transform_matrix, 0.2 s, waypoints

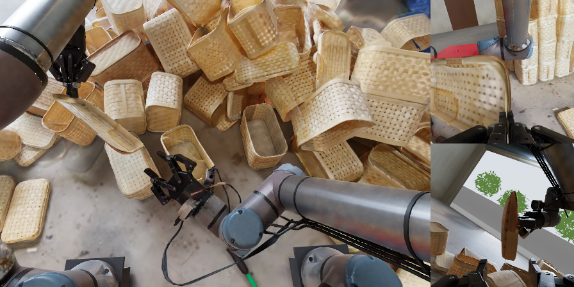R 305 139 365, 67 74 8, 60 -61 52, 55. L 486 355 435, -87 3 -48, 11 99 -12, 4. Camera 84 1 956, 42 -4 -91, -5 -100 2
right matrix: -0.426 0.604 0.673 0.305 0.303 -0.606 0.735 0.139 0.852 0.518 0.076 0.365; gripper: 0.055
left matrix: -0.473 0.105 -0.875 0.486 0.158 0.987 0.033 0.355 0.867 -0.122 -0.483 0.435; gripper: 0.004

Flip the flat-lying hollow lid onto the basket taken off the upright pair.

right matrix: -0.412 0.608 0.679 0.339 0.318 -0.602 0.732 0.173 0.854 0.518 0.055 0.372
left matrix: -0.473 0.104 -0.875 0.486 0.156 0.987 0.033 0.355 0.867 -0.121 -0.483 0.435; gripper: 0.000
